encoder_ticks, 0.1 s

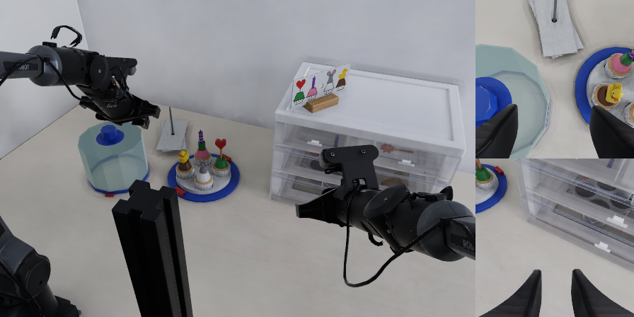R joints 24 80 -36 54 -1 -54, 319 -106 174, 68 39 -62, 51 -86 1, 22. L joints 3 88 -57 3 30 -4, 387 344 183, 55 9 -83, 16 -99 0, 53. Camera -199 -140 657, 72 30 -62, 38 -93 0
2322,2958,1641,2664,2037,1434,22,2079,3053,1398,2077,2386,2005,53

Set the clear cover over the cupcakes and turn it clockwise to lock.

2331,2807,1776,2570,2108,1491,30,2177,3057,1420,2073,2351,2008,57
